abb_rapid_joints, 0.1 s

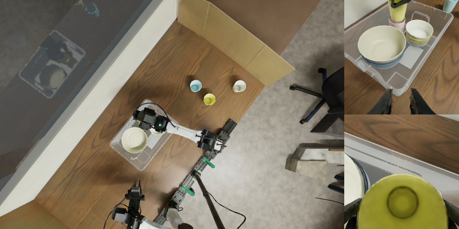R joints 18 114 98 -38 -2 -3, 498 -93 180, 53 21 -82, 35 -94 -1, 77. L joints 21 72 62 -60 59 68, 281 208 260, 48 -73 -49, -83 -55 1, 20. Camera 307 -146 1443, 5 -6 -100, -79 -61 0
T_ROB_R: MoveAbsJ [17.8,113.7,97.9,-38.5,-1.8,-3.4], vmax, fine, tool0;
T_ROB_R: g_MoveTo 77.4;
T_ROB_L: MoveAbsJ [20.5,72.0,62.0,-60.2,59.3,67.6], vmax, fine, tool0;
T_ROB_L: g_MoveTo 20.1;

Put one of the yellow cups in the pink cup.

T_ROB_R: MoveAbsJ [17.8,115.3,92.6,-33.0,-0.2,-1.9], vmax, fine, tool0;
T_ROB_R: g_MoveTo 66.6;
T_ROB_L: MoveAbsJ [20.5,72.0,62.0,-60.2,59.2,67.6], vmax, fine, tool0;
T_ROB_L: g_MoveTo 20.3;
